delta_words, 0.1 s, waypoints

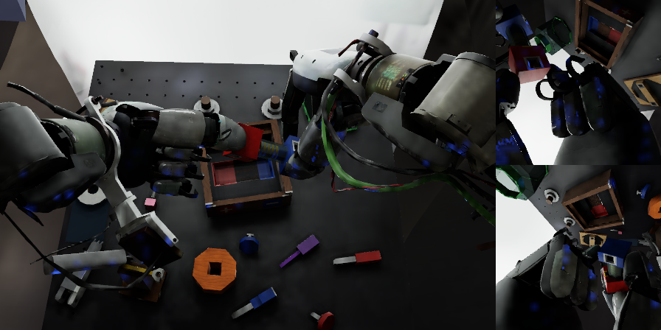R 52 506 281, -76 61 -22, 7 -27 -96, 32, tips 40 99 67, 43 41 73, 23 74 2, 36 73 -13, 47 71 -29. L -21 486 284, 91 6 41, -23 89 39, 32, tips 35 -100 77, 32 -40 80, 25 -73 17, 41 -70 5, 56 -67 -8. Camera 701, 0 89 46, 100 0 0

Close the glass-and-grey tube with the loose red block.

R left 5 away 2 tipnear 9 ccw 3 tipleft 2 close 32t500500500i500500500 L left 3 up 1 tipaway 9 cw 3 tipright 1 close 32t500500500i500500500
